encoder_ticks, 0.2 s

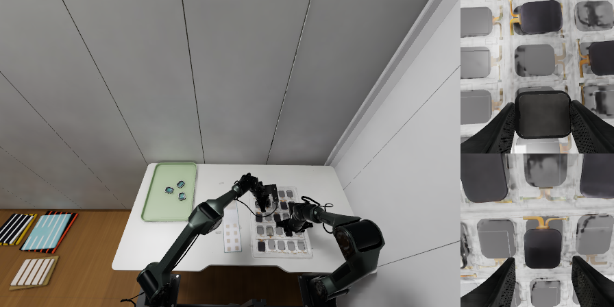R joints 14 101 -39 -3 35 18, 238 -250 44, 0 0 -100, -2 -100 0, 46. L joints -42 152 -132 -25 55 59, 382 -153 52, 1 -50 -86, -100 1 -1, 42. Camera -78 52 977, 65 0 -76, 1 -100 1
2206,3195,1602,2013,2448,2254,46,1574,3781,545,1762,2675,2723,42

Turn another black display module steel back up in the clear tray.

2206,3195,1602,2013,2448,2254,46,1575,3783,547,1758,2676,2724,34
